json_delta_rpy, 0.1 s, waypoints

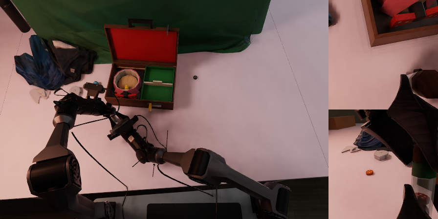R 374 266 53, 79 61 -8, 61 -79 -8, 28. L 389 278 98, 32 -32 -89, -36 -91 20, 38. Camera -2 56 903, 42 -1 -91, -7 -100 -2

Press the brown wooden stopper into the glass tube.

{"right": {"position": {"x": 0.1, "y": 0.1, "z": 1.9}, "rotation": {"roll": -0.1, "pitch": 0.2, "yaw": -0.1}, "grip": 0.21}, "left": {"position": {"x": -7.3, "y": 14.3, "z": 41.9}, "rotation": {"roll": 0.1, "pitch": -0.9, "yaw": 0.1}, "grip": 0.39}}
